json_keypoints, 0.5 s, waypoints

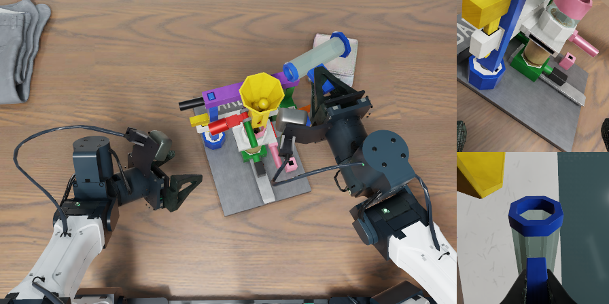R 360 -106 308, 95 30 -1, 3 -5 100, 12. L 270 124 118, 44 -77 -46, -66 -63 41, 90. Camera 22 38 925, 33 0 -95, 0 -100 0
{"right": {"points": [245.3, -142.5, 309.4, 359.3, -105.6, 291.9, 360.2, -107.1, 323.7]}, "left": {"points": [217.4, 216.4, 173.5, 233.8, 89.5, 141.1, 306.6, 158.3, 95.5]}}

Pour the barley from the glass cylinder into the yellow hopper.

{"right": {"points": [273.8, -184.2, 292.7, 391.1, -158.2, 284.0, 392.5, -166.5, 302.1]}, "left": {"points": [217.6, 216.6, 173.5, 233.6, 89.4, 141.5, 307.0, 158.5, 95.5]}}
